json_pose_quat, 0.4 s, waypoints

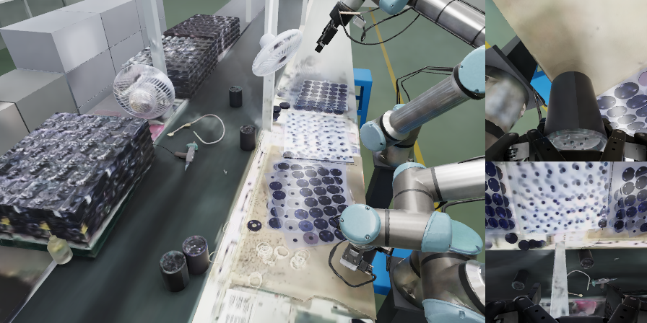R 378 -368 413, 48 1 -88, 1 100 1, 88. L 167 266 99, -26 -56 -79, 91 -42 0, 73. Camera 369 888 812, 19 -77 -61, -97 -24 0
{"right": {"position": [0.378, -0.368, 0.413], "rotation": [0.248, 0.006, 0.969, 0.005], "gripper": 0.088}, "left": {"position": [0.167, 0.266, 0.099], "rotation": [0.177, 0.796, 0.509, -0.274], "gripper": 0.073}}

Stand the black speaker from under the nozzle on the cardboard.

{"left": {"position": [0.165, 0.266, 0.093], "rotation": [0.176, 0.796, 0.511, -0.274], "gripper": 0.060}}
